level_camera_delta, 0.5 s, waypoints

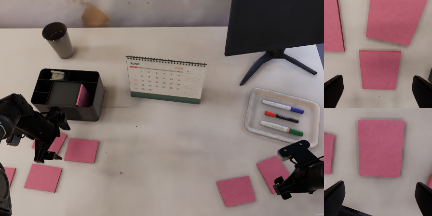R 348 775 150, -4 100 8, 93 1 36, 90. L -323 772 270, 19 98 -3, 11 1 99, 89. Camera 849, -2 90 44, 100 2 0

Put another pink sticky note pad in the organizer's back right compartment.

R497565504500500500501 L501565502500500501501
